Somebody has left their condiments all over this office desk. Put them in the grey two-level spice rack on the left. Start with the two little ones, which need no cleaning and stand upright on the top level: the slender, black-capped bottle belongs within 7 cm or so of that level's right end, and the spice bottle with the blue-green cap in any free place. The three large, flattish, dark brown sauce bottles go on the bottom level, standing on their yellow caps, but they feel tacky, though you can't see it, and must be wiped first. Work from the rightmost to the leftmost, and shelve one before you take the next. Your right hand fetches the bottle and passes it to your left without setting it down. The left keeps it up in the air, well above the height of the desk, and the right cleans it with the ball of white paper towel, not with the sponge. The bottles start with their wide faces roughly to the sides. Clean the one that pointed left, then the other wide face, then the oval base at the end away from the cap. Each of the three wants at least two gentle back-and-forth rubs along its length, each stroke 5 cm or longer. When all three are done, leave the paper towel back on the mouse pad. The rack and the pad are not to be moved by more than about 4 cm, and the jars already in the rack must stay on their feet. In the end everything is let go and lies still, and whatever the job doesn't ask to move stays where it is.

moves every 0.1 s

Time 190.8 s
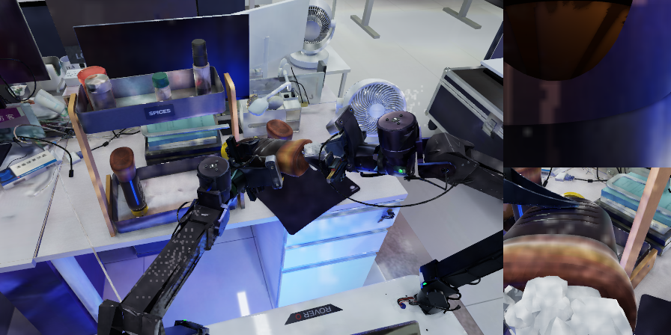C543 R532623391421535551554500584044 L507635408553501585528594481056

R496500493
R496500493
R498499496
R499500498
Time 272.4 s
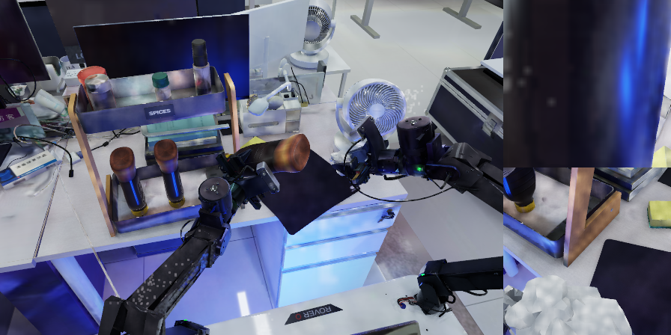C543 R553642404428547552560503580044 L503642407543491590552584483056

R508518515499502497490 L486506504499491490490
R507517515499502498490 L486507504499491489490
R509521519498503498490 L487508503499491488490
R512528523497504496490 L485511503498490487490
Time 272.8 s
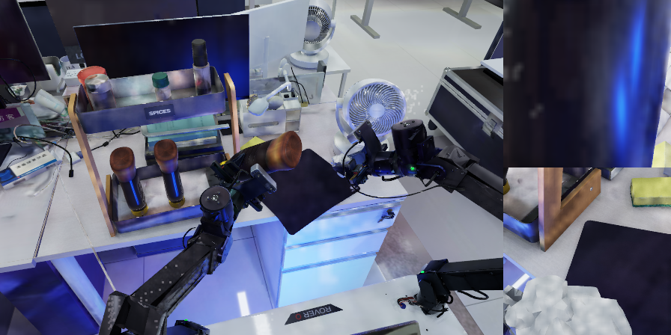C543 R556651412433551553564504577044 L500645407534488593563576487056

R508518515499502497490 L487509504498492490490
R507517515499502498490 L487508504499492489490
R509521519499502497490 L486509503499491488490
R512528523498503496490 L485511502498490487490
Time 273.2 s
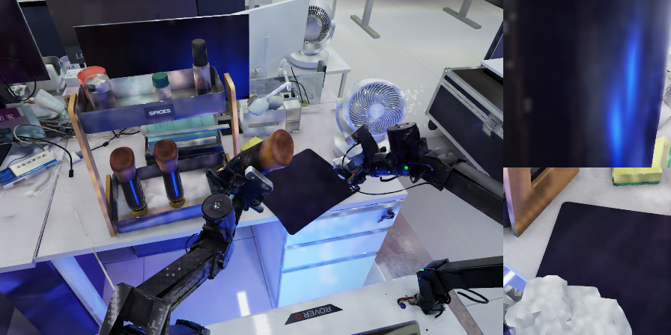C543 R560660419437556554567504574044 L497648408526485595573568491056

R508519515499502497490 L487508502498492490490
R507517515499502498490 L487508502499492489490
R509521519498503497490 L486510502499492488490
R513528523497504496490 L485513503498490487490
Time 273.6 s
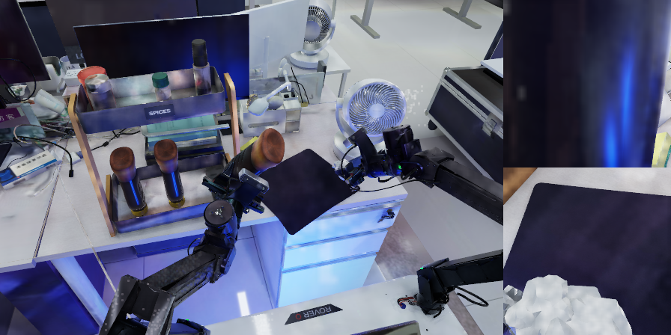C543 R564669426441560554570504571044 L494651408517484597581558496056

R509519515499502497490 L487510502498492490490
R508517515499502497490 L487509501499492490490
R509521519499503497490 L487510501499492489490
R512528522497504496490 L486513502498491487490
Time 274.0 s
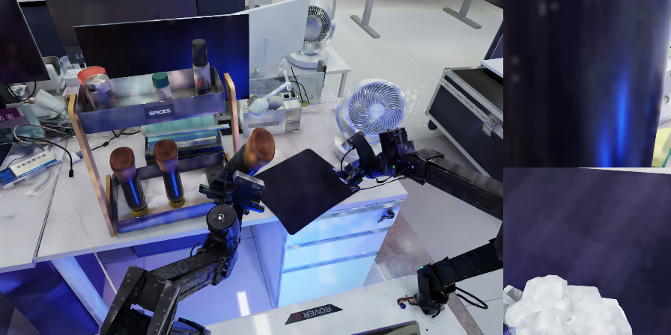C543 R567677433446565554573503568044 L491654408508484598588548501056

R508518515499502497490 L487510501498492490490
R508517516499502497490 L487510501498492490490
R510522520498503497490 L488512501499492489490
R512527523497504496490 L486515501498492488490
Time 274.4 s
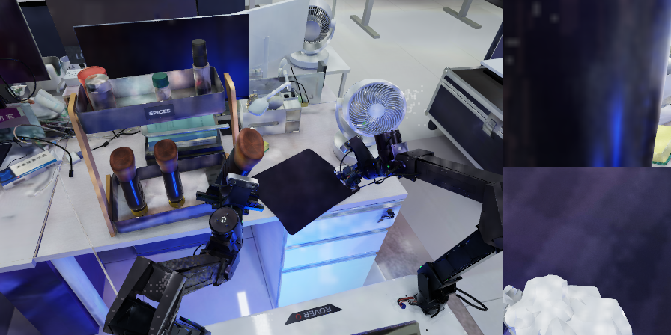C543 R571687440451569553576503565044 L488657408498484599593536508056

R508516516499503497490 L488512500498493491490
R508515517500503497490 L488511500498493490490
R511519522500504497490 L488513500498492489490
R514526525498504495490 L486516500497491488490
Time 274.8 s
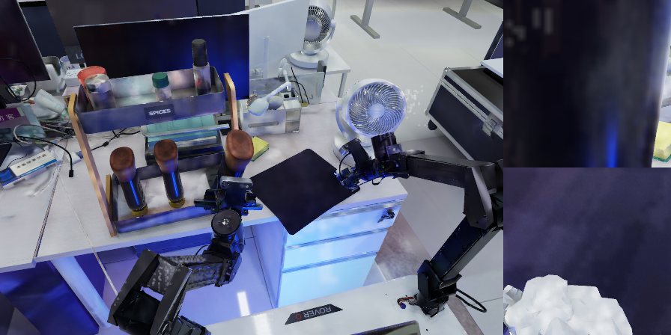C543 R574696447456573553579503562044 L485660409489486598596524514056

R509515517499503496490 L488513500497493492490
R506515516500502497490 L486515503497492489490
R505522519500502498490 L483520506497490485490
R505517513500502498490 L485517505497491489490
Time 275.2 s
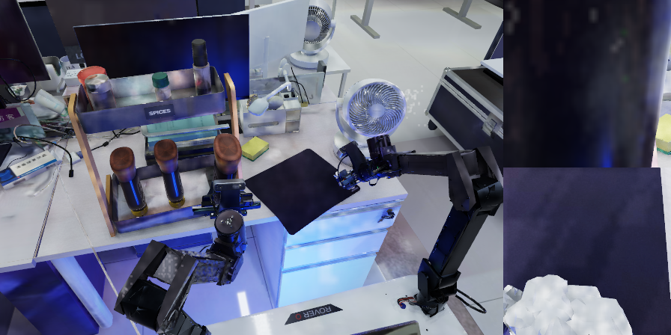C543 R576705453460575552580502560044 L482666410479491597597511522056

R502512509 L483512514498493492490
R498511509 L479510525499494493490
R497517508 L478514531498495494490
R497515506 L480514533498497496490
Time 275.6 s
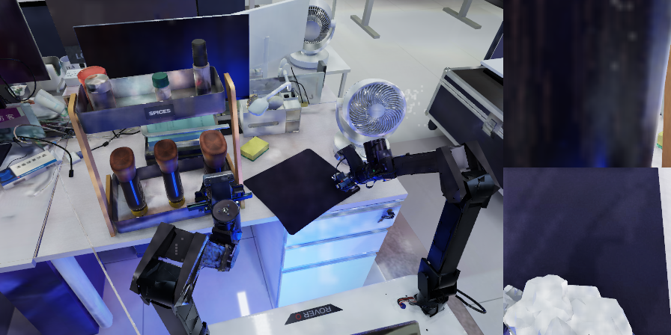C543 R576710456460575553580501559044 L475669419472495596596503528056

R498513505 L483512534
R498513505 L485511534
R499509503 L489507522
R500503501 L490513519
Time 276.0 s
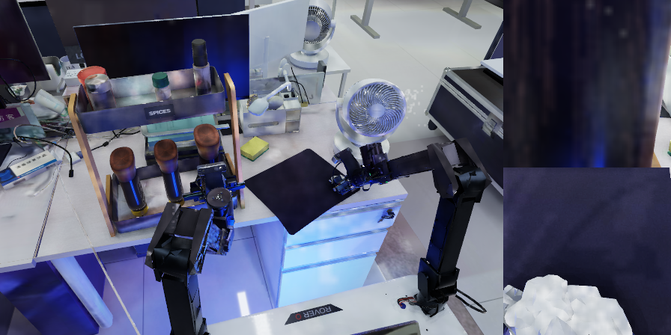C543 R575715457460575553580501560044 L471673430473495596596501527056

L489520523
L488526525498498500490
L488528519497497500490
L490524514498497500490
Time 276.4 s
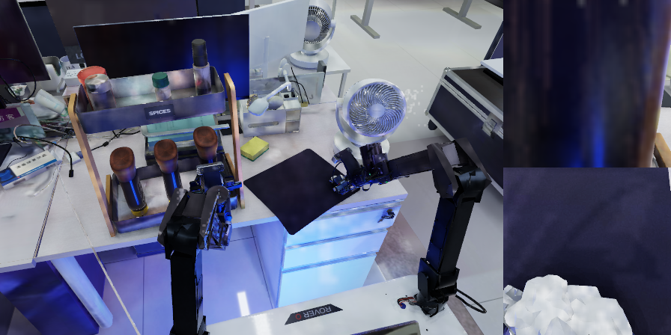C543 R575715458460575553580500559044 L468683439472498596596502528056

L492515507
L494514503
L494513501500498499490
L494515500
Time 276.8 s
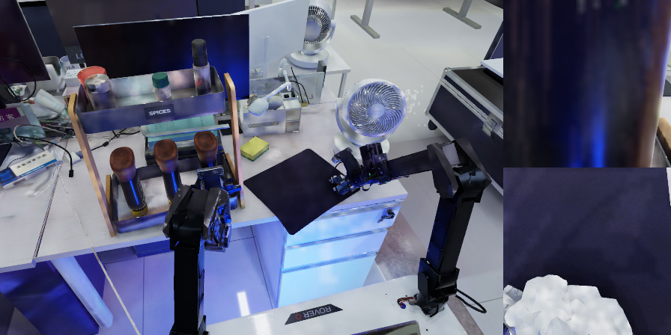C543 R575715458461575553581500559044 L468689441473499596596502527056

L494512500
L494509500
L494509500499497500490
L493511499498497500490
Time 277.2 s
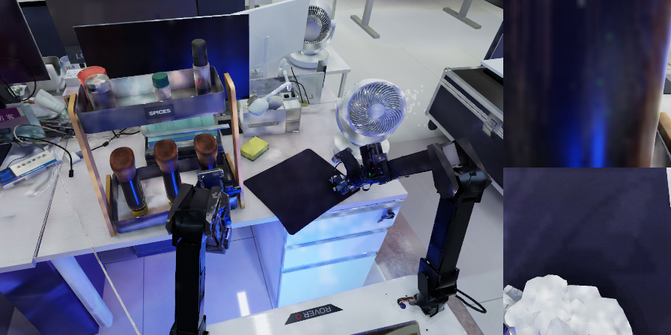C543 R575715457461575553581500559044 L468691441473498596596501527056

L493514498497497500490
L494516498496497500490
L494518499495498501490
L494518498494498501490
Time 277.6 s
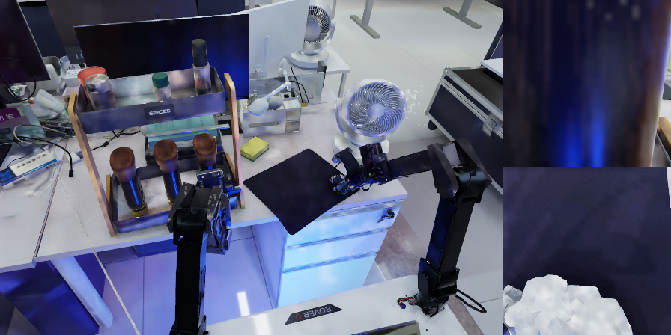C543 R575715457461575553581500559044 L468691442473496596596499527056

L494518497493498501490
L494518497493497501490
L494518497493497501490
L494518497493497501490
L494518497493497501490
L494518497493497501490
L494518497493497501490
L494518497493497501490
L494518497493497501490
L495517497493498501490
L495516497494498501490
L496516498494498501490
L497516498494498501490
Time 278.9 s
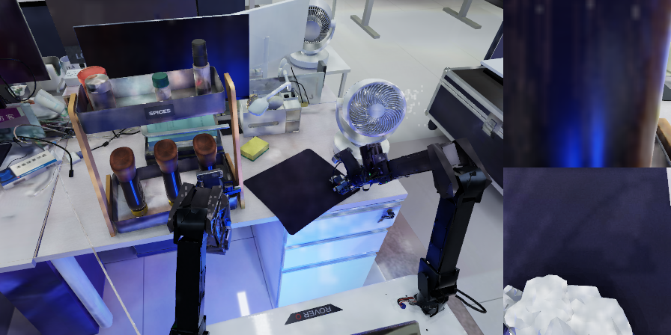C543 R575715457461575553581500559044 L467691442473496596596499527056

L497516498494498501490
L497516498494499501490
L497516498493499501490
L498516498493499501490
L498516498493499501490
L498516498493499501490
L497516498493499501490
L497516498493499501490
L498516498493499501490
L498516498493499501490
L497516497493499501490
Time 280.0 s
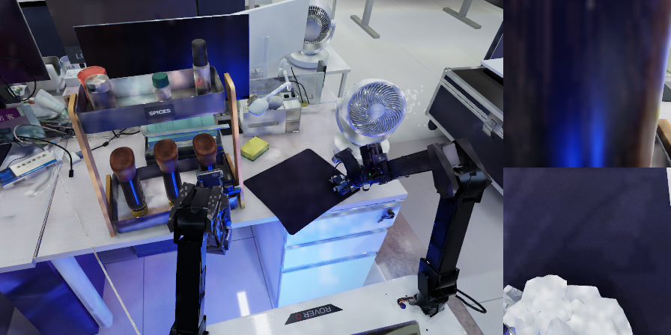C543 R575715457461575553581500559044 L467691442472495596596499528056

R500500500500501500540 L497516497493499501533
R500500500500501500540 L498516498493499501533
R500500500500500500538 L498515498494499501527
R500500501500500500518 L498511498496499501508
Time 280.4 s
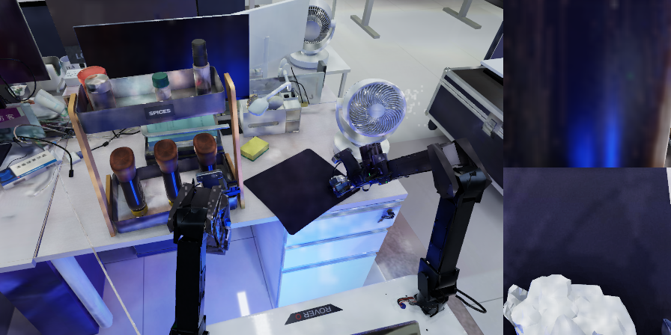C543 R575715457461575553581500559085 L467692442472498596596500528087

R500500501500500500505 L498510498496499501500
L499509498496500501500
L499509498496500501500
L499509498496500501500
L499510498496500501500
L499509498496500501500
R505491494 L502504488496500501500
R510482487 L506500478496500501500
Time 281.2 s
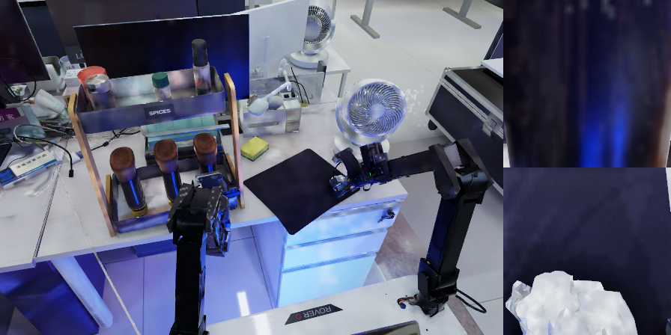C543 R576713456461575554581500558087 L467692439471499596596500529087

R512474481 L509494471496500501500
R513473478 L509492468497500501500
R511478480 L506494472496499501500
R509477478 L508491468496499501500
